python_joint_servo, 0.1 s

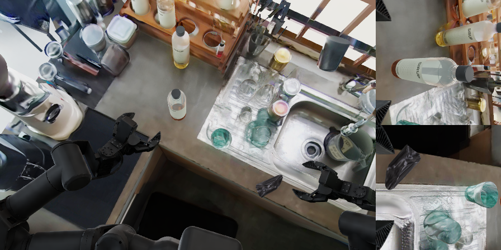R joints -14 -67 3 -119 -16 37 84, 404 -263 151, 4 58 -82, 100 -7 0, 95. L joints 81 67 99 -147 117 46 28, 375 309 233, 74 -19 -65, -25 -97 -1, 108. Camera 217 104 1253, 19 7 -98, 37 -93 0
right.servo_j([-0.242, -1.174, 0.046, -2.077, -0.285, 0.646, 1.474])
right.gripper.move(0.095)
left.servo_j([1.421, 1.171, 1.724, -2.570, 2.043, 0.807, 0.492])
left.gripper.move(0.108)

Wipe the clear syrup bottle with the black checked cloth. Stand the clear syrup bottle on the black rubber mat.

right.servo_j([-0.432, -1.151, 0.273, -2.006, -0.159, 0.439, 1.615])
left.servo_j([1.466, 1.286, 1.663, -2.557, 2.039, 0.724, 0.591])
